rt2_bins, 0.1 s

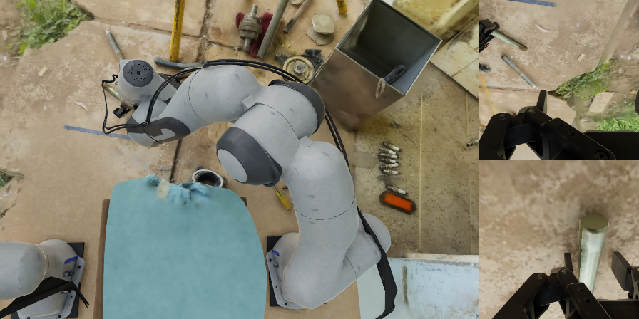R 497 165 15, 19 27 -94, -78 62 2, 45. L 348 411 388, 48 0 -88, 2 100 1, 88. Camera 27 -78 1029, 27 -11 -96, -3 -99 11

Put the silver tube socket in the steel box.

0 128 128 128 128 129 128 143 128 128 128 128 128 128 0
